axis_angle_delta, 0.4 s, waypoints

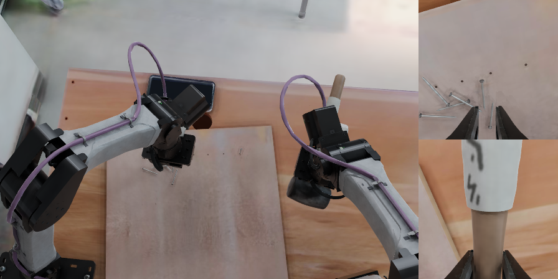R 259 -231 98, 22 -1 -97, -20 -98 -3, 22. L 269 75 50, -1 -6 -100, -10 -99 6, 13. Camera -41 -34 1064, 34 3 -94, 9 -100 0

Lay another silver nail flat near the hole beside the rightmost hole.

right position: -3.5 -2.4 -6.1; rotation: -0.50 0.86 0.07 11.4; gripper: 0.0
left position: 0.9 -0.2 -1.2; rotation: 0.50 -0.33 0.80 4.1; gripper: 1.3
